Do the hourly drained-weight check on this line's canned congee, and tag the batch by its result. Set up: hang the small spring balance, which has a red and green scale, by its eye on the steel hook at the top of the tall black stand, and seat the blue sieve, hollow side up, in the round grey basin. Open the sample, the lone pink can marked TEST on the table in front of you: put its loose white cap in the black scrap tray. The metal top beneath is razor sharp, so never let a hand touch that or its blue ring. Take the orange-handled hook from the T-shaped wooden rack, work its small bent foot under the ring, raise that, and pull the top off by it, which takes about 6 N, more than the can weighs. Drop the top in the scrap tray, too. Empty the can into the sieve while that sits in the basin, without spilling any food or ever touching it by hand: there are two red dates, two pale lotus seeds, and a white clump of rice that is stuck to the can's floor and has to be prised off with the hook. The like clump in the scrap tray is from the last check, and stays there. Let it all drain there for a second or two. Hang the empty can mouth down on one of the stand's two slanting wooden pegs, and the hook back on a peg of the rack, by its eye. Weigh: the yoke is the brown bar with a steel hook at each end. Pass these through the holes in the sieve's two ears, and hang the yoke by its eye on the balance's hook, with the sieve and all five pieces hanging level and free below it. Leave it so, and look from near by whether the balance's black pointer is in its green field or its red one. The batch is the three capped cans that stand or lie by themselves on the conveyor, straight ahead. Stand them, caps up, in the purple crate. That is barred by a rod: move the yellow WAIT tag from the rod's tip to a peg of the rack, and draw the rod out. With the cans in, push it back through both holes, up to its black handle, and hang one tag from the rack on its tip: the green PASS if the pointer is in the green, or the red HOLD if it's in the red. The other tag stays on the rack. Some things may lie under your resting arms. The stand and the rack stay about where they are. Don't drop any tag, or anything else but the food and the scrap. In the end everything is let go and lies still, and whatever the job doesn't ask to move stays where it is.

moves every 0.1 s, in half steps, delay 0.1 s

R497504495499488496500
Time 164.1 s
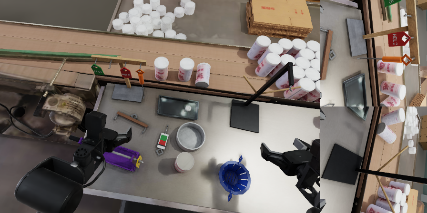C564 R599650290492555583599497511107e577645174 L462655308524559577595502469107e427648198

R492506491499476494500
R492514483496462491489
R491518477495450487489
R494522473495446485484
R492522473495444485489
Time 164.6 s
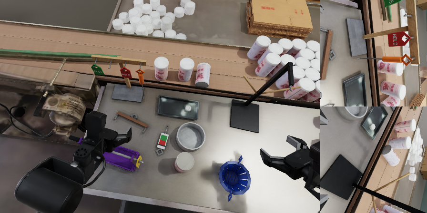C564 R595652287469557576590490543096e588639168 L462655308524559577595502469107e427648198

R493522475495444485486
R493522475495444485490
R491520475497444486486
R489520476497444486491
R489520476495444485487e562460534
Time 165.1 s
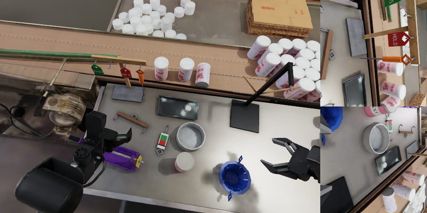C564 R591656280443565551553482583076e604628169 L462655308524559577595502469107e427648198

R487518478495442485491e560460542
R487518478497442486486
R490518480497444486490
R490518480497444486486
R488516480497442486490
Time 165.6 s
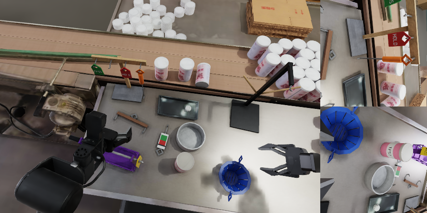C564 R587661273435575512496481598056e619618182 L462655308524559577595502469107e427648198

R488516482497442484487e544456574
R491516488497442484491e537458580
R494518493497442484488
R492516502497442486491
R491512516500454490490e492514577
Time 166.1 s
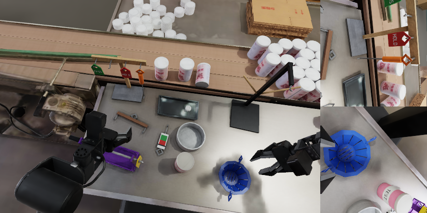C564 R585666269449583476443489582037e625613200 L462655308524559577595502469107e427648198

R493510524501468494494e494504567
R502510520498470492500
R498510521499470494500
R498510531501474494500
R506510538501476494500
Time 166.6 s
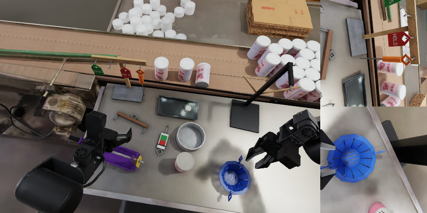C564 R584668273461585464424493564032e622615216 L462655308524559577595502469107e427648198

R507510541499478494500
R507512543498478492500
R507510543498478492500
R507510543499478494500
R506506527501488496500
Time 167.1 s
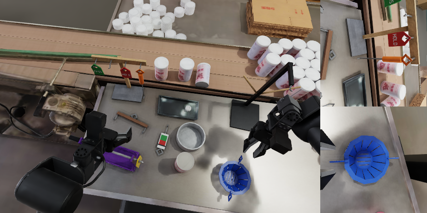C564 R585672283473586456412497548032e619609234 L462655308524559577595502469107e427648198

R503500512
hold
hold
hold
R496520489
R489540478
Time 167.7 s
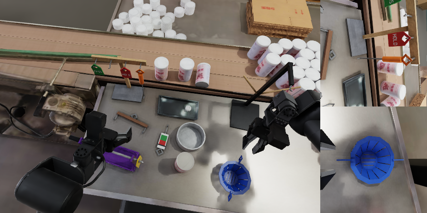C564 R585673285476587456411498545032e617608239 L462655308524559577595502469107e427648198

R483556469
R483558467e501502496
R487536478e503490503
R499522484
R495526487
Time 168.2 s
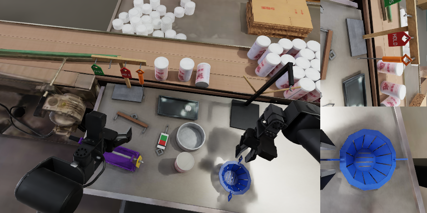C564 R582684279476587456411498545032e617609237 L462655308524559577595502469107e427648198

R495520487498500498469
R496506493498500500469
R496500501500498500480
hold
hold
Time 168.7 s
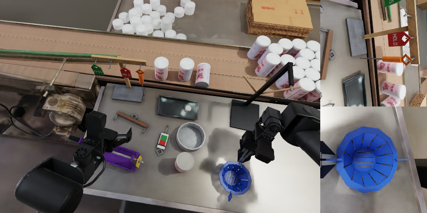C564 R582687278477586455411499545003e618609236 L462655308524559577595502469107e427648198

hold
R498480498
R500460498
R502450502
R501450504e520460498
R498468502e513468503
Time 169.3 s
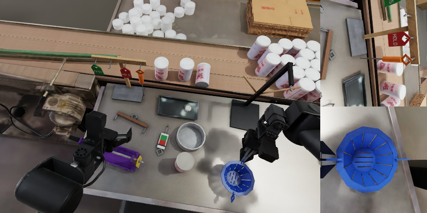C564 R581679277477586455410499544003e619607235 L462655308524559577595502469107e427648198

R504488501
hold
hold
hold
R493492479500508502498
R488486455500512502498
